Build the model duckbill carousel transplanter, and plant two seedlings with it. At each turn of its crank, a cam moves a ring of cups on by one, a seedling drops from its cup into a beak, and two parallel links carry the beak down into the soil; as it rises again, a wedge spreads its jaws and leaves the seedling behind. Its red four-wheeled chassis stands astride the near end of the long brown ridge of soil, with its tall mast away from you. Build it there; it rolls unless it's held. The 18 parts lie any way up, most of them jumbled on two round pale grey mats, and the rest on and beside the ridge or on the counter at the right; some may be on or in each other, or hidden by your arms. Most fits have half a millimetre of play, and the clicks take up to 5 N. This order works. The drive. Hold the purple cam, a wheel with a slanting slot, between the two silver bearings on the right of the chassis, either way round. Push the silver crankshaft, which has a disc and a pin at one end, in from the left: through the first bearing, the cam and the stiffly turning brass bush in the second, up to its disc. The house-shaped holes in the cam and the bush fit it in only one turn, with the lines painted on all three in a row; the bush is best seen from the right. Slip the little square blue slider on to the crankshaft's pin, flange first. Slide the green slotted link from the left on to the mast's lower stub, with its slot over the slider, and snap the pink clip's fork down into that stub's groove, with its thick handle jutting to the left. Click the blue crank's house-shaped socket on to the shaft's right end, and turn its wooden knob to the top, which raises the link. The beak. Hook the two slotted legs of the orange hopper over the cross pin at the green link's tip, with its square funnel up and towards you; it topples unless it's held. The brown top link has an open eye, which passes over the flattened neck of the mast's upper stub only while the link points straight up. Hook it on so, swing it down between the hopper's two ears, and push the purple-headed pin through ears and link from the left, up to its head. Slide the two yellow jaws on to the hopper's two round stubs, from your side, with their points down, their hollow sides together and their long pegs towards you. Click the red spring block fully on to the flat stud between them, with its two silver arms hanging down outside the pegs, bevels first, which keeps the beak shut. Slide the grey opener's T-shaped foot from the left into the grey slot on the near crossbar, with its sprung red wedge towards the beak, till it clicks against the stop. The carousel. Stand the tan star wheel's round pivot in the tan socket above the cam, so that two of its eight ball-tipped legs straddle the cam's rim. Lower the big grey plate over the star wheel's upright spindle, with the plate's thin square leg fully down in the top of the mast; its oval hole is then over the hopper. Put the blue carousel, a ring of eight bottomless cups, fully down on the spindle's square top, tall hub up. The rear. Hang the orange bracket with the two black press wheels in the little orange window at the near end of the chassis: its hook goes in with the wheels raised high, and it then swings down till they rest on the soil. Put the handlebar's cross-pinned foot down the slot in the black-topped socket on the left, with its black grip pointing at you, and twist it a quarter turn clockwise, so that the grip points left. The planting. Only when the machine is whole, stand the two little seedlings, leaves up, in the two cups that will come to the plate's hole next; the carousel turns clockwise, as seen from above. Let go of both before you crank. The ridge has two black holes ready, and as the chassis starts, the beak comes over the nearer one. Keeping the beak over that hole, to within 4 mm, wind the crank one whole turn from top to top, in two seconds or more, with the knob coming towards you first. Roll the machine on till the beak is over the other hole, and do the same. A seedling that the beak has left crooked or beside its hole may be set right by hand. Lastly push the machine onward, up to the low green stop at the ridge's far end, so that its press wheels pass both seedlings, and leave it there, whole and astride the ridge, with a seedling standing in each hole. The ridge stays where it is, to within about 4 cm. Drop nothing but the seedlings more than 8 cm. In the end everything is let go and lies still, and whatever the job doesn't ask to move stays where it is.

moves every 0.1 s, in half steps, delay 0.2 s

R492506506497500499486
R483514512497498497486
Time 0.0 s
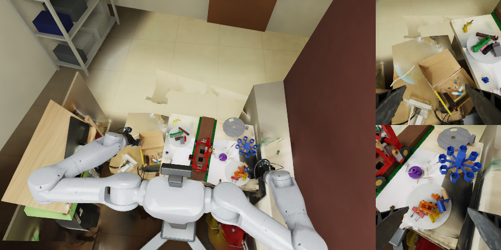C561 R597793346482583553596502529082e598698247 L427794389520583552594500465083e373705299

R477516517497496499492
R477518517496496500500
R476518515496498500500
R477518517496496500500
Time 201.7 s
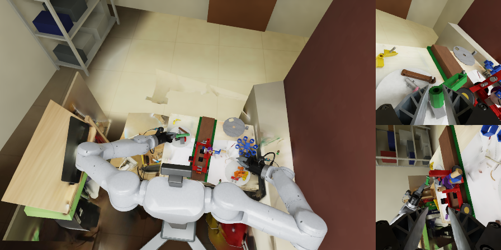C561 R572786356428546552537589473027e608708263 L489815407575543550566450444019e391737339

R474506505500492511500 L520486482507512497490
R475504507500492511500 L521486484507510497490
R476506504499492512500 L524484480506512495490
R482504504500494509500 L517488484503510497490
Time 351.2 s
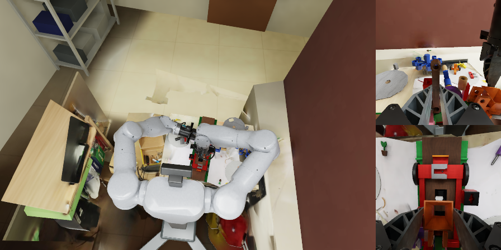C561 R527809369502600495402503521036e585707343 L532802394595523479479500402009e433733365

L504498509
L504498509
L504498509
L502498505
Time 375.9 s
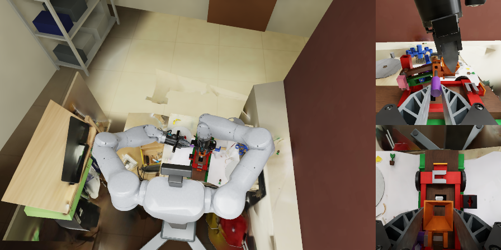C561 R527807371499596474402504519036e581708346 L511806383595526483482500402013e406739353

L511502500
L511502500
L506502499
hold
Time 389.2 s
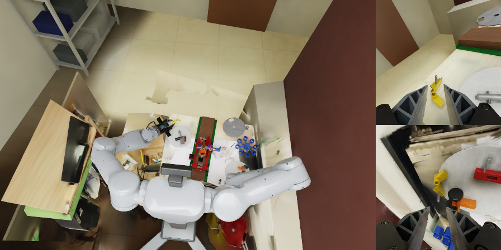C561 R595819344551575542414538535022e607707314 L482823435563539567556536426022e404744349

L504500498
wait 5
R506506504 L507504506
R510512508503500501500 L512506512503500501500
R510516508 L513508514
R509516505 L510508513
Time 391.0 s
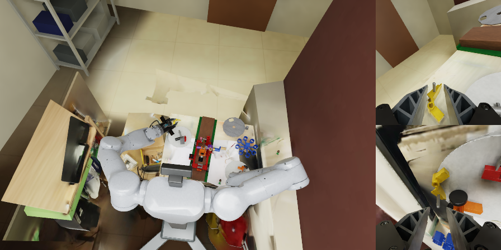C561 R599824347550575543414537535022e607710314 L487826439564538567556537426022e410747351

R503506501 L502504505
R503506501 L502504505
R501506502 L502504505
R503506501 L502502505
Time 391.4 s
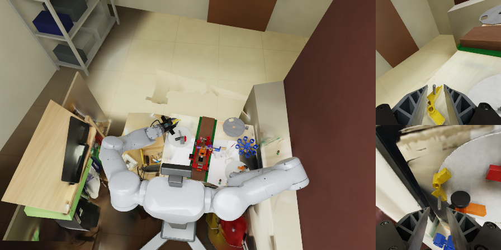C561 R600825348550575543414537536022e607710314 L488827440564538567556537426022e412748352

R500504500
R500504500 L502502504
R501506502 L502502504
R503506501 L502502504
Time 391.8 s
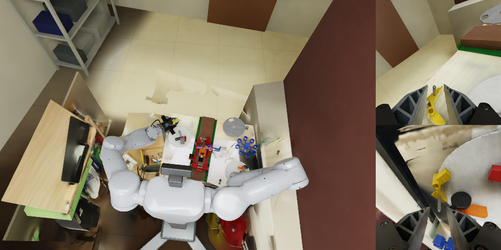C561 R600826348550575543414537536022e607711314 L489827441564538567556537426022e413748352

R503506501 L502502505
R503506501 L502502505
R501504502 L502502505
R501504502 L502502504
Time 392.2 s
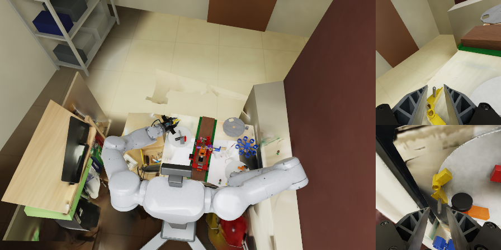C561 R601827348550575543414537536022e607711315 L490828442564538567556537426022e414749353

R501504502 L502502504
hold
hold
R497502499500500500478 L498500501500500500478
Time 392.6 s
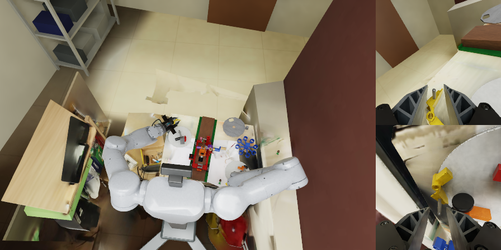C561 R602827349550575543414537536022e607712315 L490828442564538567556537426022e415749353

R497502499500500500478 L498500501500500500478
R499500498500500500491 L498500501500500500491
hold
hold
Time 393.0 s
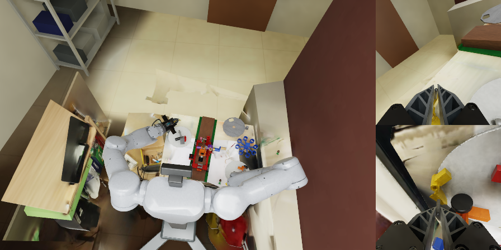C561 R601828349550575543414537536005e607711315 L490828442564538567556537426005e415749353

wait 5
R501474502 L501474497
R501446502499502503496 L502446495
R499454507496506506496 L500444491506504504496
R499474512497510508496 L496462486508508507496
R500486509496508506497 L495478480506508508496
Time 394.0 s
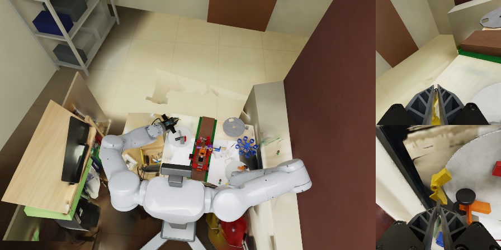C561 R601822348550577541414537536005e608707311 L490822441564539567555537426005e411746353

R498490505494508507496 L494478481508508507496
R498490505493508508496 L495478480508508507496
R498490505494506507496 L494482483506506508496
R500490504494506507496 L495482480506508508496
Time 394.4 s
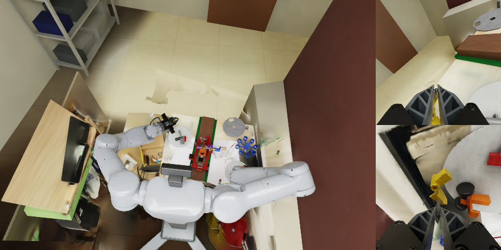C561 R601820348548581534415534540005e609703307 L490817438566539565549544425005e406741352

R499492503493508508497 L495480478506508508496
R501490506494510507496 L495480478509508509496
R501490506494510507496 L496480477509510509496
R499492507493508510496 L496482476507510510496
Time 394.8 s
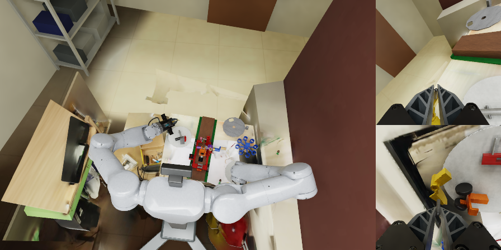C561 R601818347545585526415532543005e609701305 L489813434567540563542550424005e402737351

R500494509496504506497 L495488485505506506496
R503492507497506503496 L499488483504506505496
R501494502493510508497 L499486478508508507496
R501492506493510510496 L498482477509508509496
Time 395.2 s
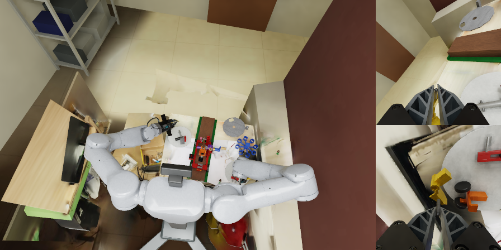C561 R601817348542588520416530546005e609700303 L488810430568541561534556424004e399734349

R500490509495510509497 L497484475509508509496
R499490507494508507497 L498484477509508509496
R501492508494508507496 L500486476507508510496
R501492506493510510496 L501484473509510509496
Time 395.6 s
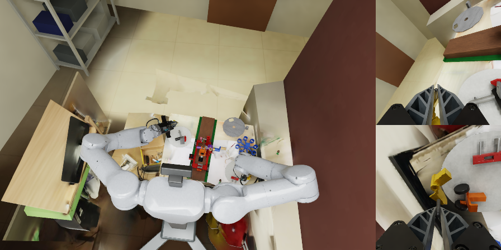C561 R600816347538592511418528550005e609699302 L488808425569542559526562426004e396731347

R501490506493510510496 L501486473509510509496
R499490507493510510497 L499488474507510510496
R499492507495510509496 L502486475506508508496
R501492506495510509497 L502488475509508509496
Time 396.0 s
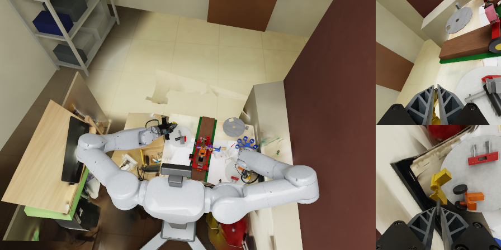C561 R600815347532595503420525554005e609698301 L488805420570543557516568428004e394729346

R500494504495510509497 L505490472509510509496
R501492506495510509496 L503490472509510509496
R499492503493510510497 L503490472509510509496
R500492504495510509497 L505492476506508508496
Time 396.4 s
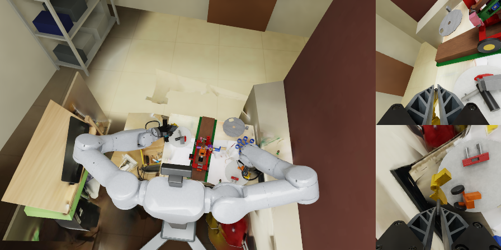C561 R599814347525597496422523559005e609698300 L489803415571545555506573432004e392726344

R500494504495510509496 L506492475506508508496
R500494504495510509496 L507492473509508509496
R500494504495510509496 L507494471509510511496
R499494503493512510496 L508494470509510509496
